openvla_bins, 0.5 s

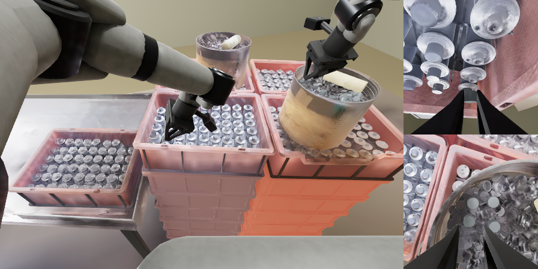R 300 -163 546, -9 40 91, 96 -19 18, 25. L -97 4 577, -50 67 55, 17 70 -69, 13. Base. Camera 1432, 0 -70 -71

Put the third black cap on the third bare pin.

127 134 137 129 126 131 76 128 133 130 126 128 128 23 128 128 128
